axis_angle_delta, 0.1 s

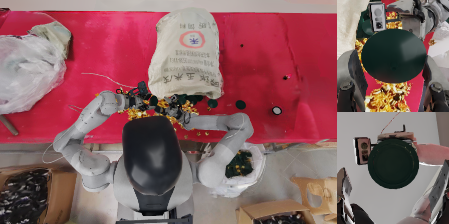R 387 -15 263, 31 81 50, -28 58 -76, 97. L 378 22 294, 24 -85 -47, -94 -33 10, 70. Camera -46 -49 1168, 38 -2 -92, -1 -100 2

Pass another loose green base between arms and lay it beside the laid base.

right position: -0.1 0.5 0.4; rotation: -0.44 0.76 -0.48 0.1; gripper: 9.8
left position: 0.0 -0.1 0.0; gripper: 3.0
